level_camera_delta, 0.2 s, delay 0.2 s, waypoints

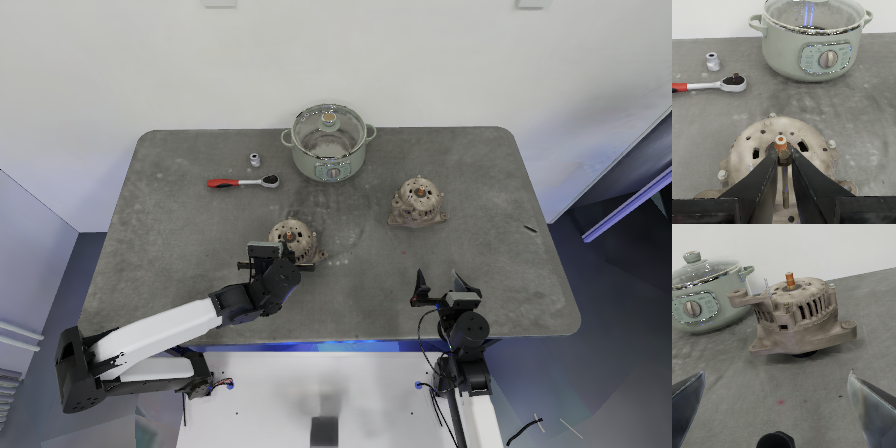R 260 824 340, -12 17 98, 97 25 8, 88. L -114 755 383, 6 43 90, 100 -3 -6, 9. Camera 979, 1 86 50, 100 -1 0

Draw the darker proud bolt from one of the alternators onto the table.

R500500500 L438475533483502498491
